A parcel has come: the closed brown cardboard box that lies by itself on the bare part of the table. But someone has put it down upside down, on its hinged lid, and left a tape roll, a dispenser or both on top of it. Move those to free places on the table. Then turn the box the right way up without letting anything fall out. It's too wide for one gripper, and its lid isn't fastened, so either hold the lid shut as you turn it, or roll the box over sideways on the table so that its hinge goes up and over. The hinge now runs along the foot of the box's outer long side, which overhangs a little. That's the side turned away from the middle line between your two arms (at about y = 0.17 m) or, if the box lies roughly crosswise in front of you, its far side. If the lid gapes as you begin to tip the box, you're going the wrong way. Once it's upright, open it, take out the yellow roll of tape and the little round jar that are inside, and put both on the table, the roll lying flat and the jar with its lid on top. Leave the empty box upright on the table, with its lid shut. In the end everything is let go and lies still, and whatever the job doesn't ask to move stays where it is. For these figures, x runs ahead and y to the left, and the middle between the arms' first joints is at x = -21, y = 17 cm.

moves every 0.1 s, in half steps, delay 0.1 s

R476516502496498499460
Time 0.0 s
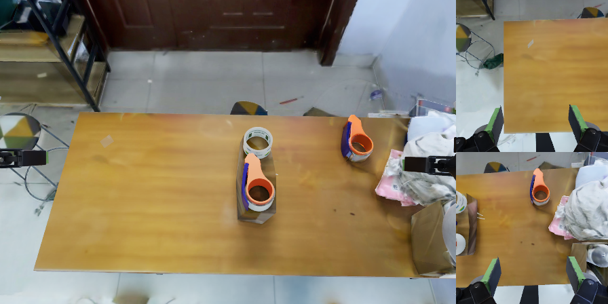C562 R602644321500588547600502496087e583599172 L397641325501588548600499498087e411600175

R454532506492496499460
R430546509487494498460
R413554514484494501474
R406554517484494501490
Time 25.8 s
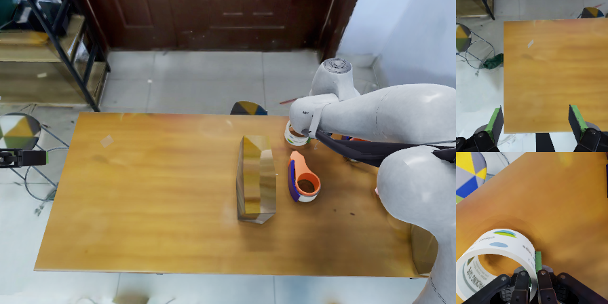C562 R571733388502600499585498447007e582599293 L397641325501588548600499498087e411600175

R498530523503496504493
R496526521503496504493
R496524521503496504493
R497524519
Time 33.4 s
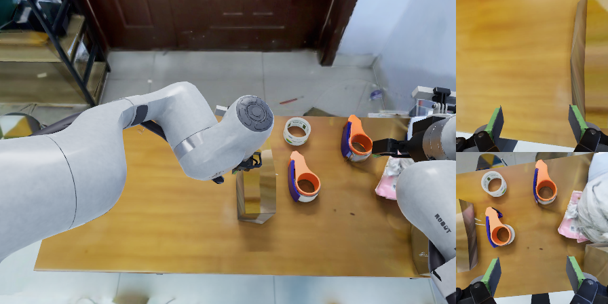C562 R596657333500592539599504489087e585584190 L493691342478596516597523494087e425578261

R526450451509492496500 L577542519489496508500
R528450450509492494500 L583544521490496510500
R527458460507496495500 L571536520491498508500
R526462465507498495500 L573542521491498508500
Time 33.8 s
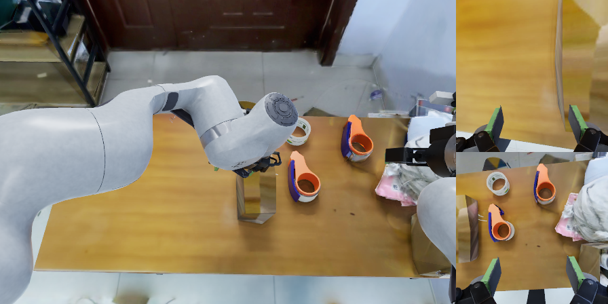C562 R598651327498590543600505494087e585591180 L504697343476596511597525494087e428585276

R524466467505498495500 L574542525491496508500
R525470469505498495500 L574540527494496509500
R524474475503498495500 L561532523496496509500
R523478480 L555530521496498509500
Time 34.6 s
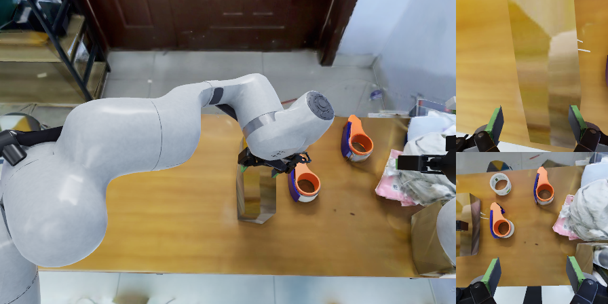C562 R600646322497589546600505497087e585597174 L521706346472596503596528492087e441601290

R520484488 L523510514501498506500
R520486488 L519508513501498506500
R518486489 L519508513501498506500
R518488489 L514506512501498506500
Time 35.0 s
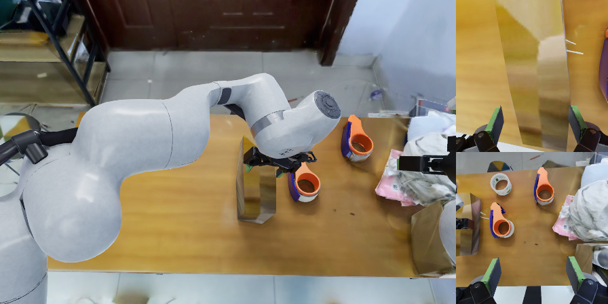C562 R600646322497589546600504497087e585598173 L524708346472596502596528492087e444604292

R515488491 L514506512501498506500
R507488495 L517508513501500506500
R502492498 L512506512501500506500
R498494502 L508504511
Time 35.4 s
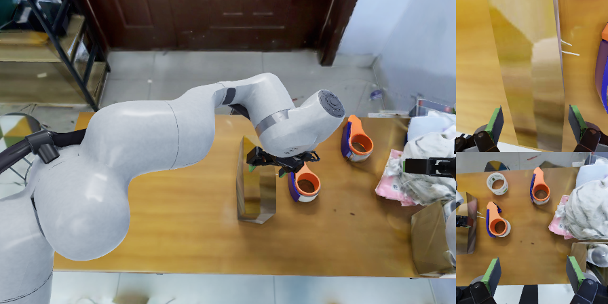C562 R603645320499588547600503497087e585599172 L526709347471596501595529492087e446607293

R499498504 L504502509
R497498505 L500500510
R497500505 L500498510
R497500505 L499498508503500506500
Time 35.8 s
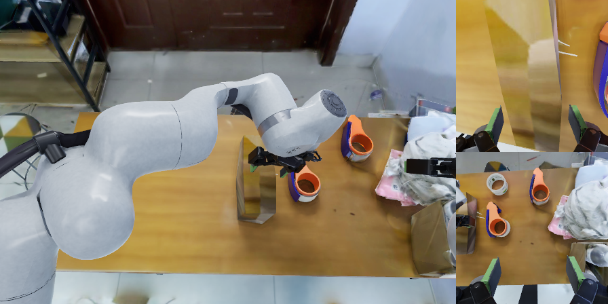C562 R603644320499588547600502497087e585600171 L527709347471596500595529492087e447608293

R497500505 L501500506
R497502505 L503500504
R497502505
R499502504
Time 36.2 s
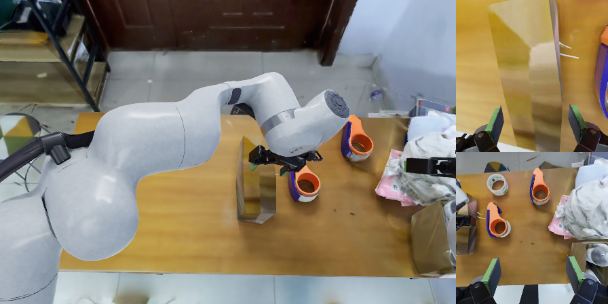C562 R602644320499588547600503497087e586600171 L527709348469595502595531492087e448609293

hold
R503502504
R503502504
R503502504
R503502504
hold
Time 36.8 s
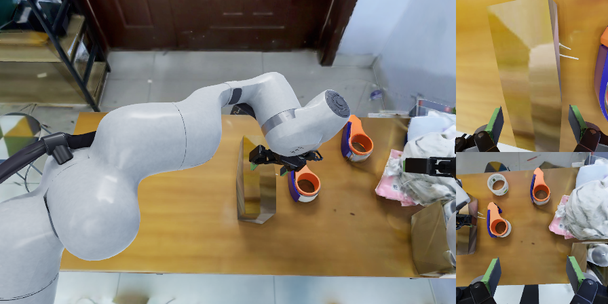C562 R602644320499588547600503497087e586600172 L527709348469595502595532492087e449609293

hold
hold
hold
hold
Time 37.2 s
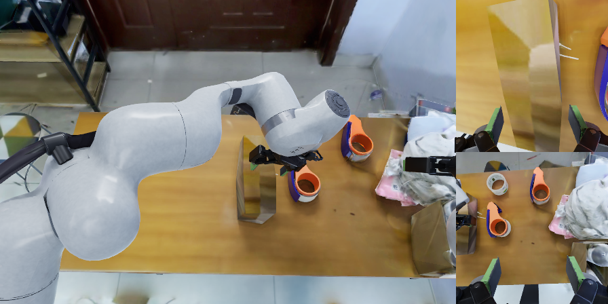C562 R602644321499589546600503496087e586599172 L527709348469595502595532493087e449609293

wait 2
L498514498
L498528498
L493540497
L487550498
L482548501
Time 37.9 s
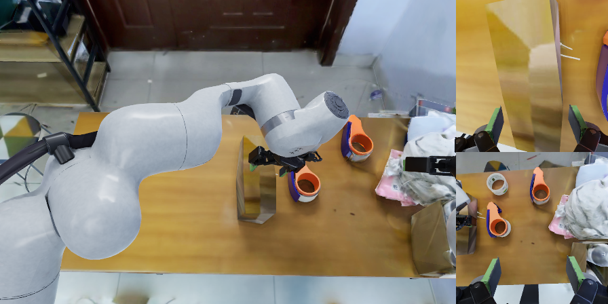C562 R602644321499589546600503496087e586599172 L527712348468595501594532493087e449610294

L478544502
L478536502
L478532500
L484522499
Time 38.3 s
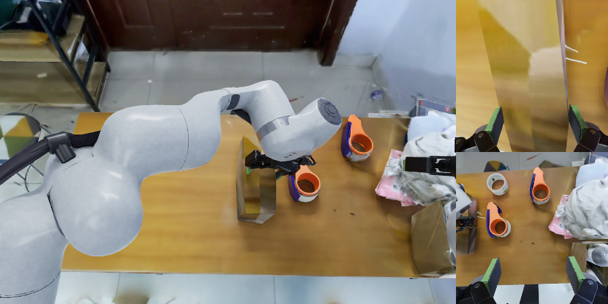C562 R602644321499589546600503496087e586599172 L524717348467595501594533493087e448611294

L487516498
L492510499
L492506499
L488512500
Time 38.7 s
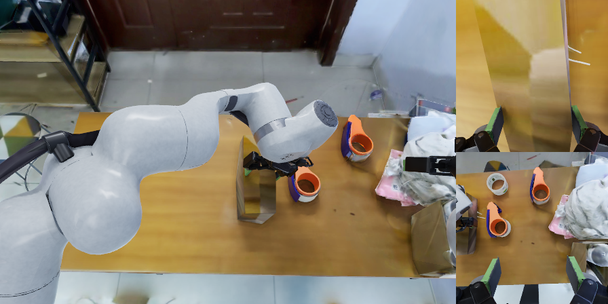C562 R602644321499589546600503496087e586599172 L524719348468595501594532493087e448611295

L484520501
L482520499501500494500
L480518500502500489500
L476514500501502486500
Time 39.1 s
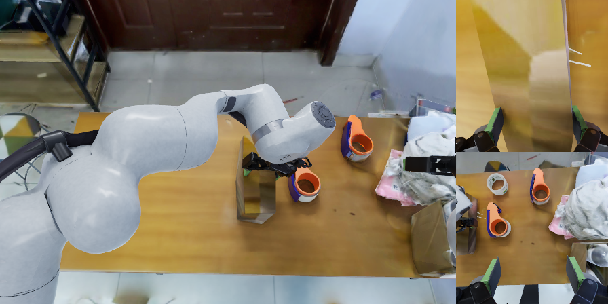C562 R602644321499589546600503496087e586599172 L523720349469595501595531493088e447611295

L471514499499502482500
L467514498496500478500
L463512497496500478500
L458512493494500479500
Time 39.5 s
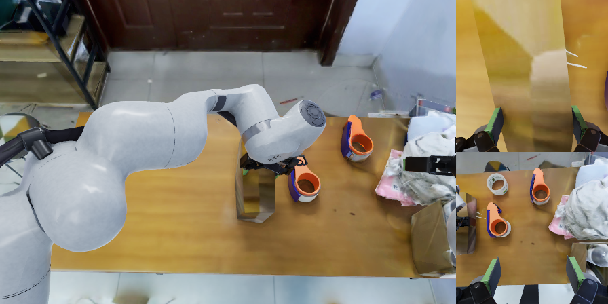C562 R602644321499589546600503496087e586599172 L523719350477597503597523494088e442607295

L457514489494502477500
L455514488491504475500
L453514486491504475500
L451514487491502471500
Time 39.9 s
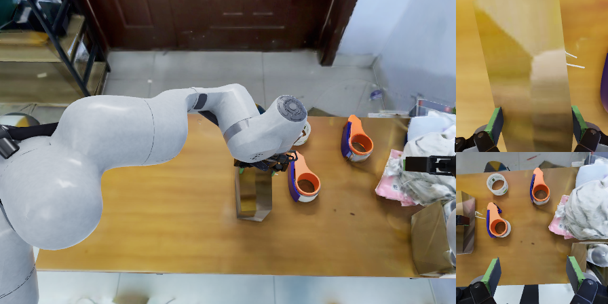C562 R602644321499589546600503496087e586599172 L520718351488599503599512494088e435602294

L448512485490502469500
L445510486490502469500
L440506484492502469500
L436504483493502471500
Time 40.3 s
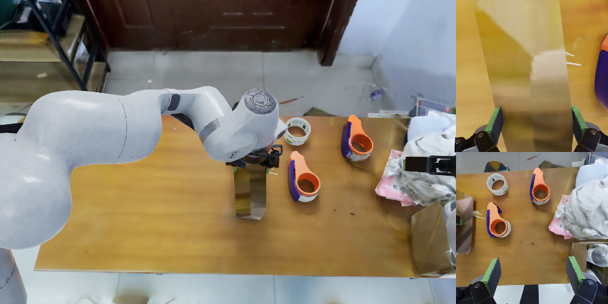C562 R602644321499589546600503496087e586599172 L517716351503600502600497493088e426597292

L430500484493502473500
L424498483493502475500
L420494484494502477500
L416490485494502479500
